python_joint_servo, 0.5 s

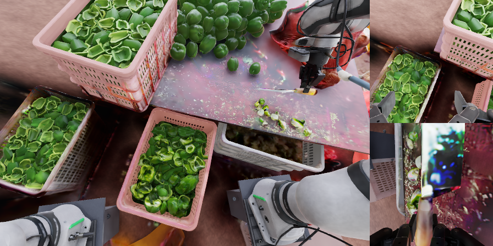R joints -16 26 -7 -108 -12 103 -96, 425 -629 132, -56 -4 -83, 82 -21 -54, 28. L joints 9 -64 3 -163 -3 127 11, 346 442 399, 48 1 -88, 1 -100 -1, 89. Camera 87 -8 702, 36 -10 -93, -12 -99 6
right.servo_j([-0.272, 0.461, -0.128, -1.879, -0.214, 1.797, -1.679])
right.gripper.move(0.028)
left.servo_j([0.156, -1.123, 0.048, -2.846, -0.047, 2.214, 0.191])
left.gripper.move(0.089)

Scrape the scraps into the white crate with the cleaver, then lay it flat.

right.servo_j([-0.286, 0.485, -0.116, -1.856, -0.205, 1.794, -1.698])
right.gripper.move(0.000)
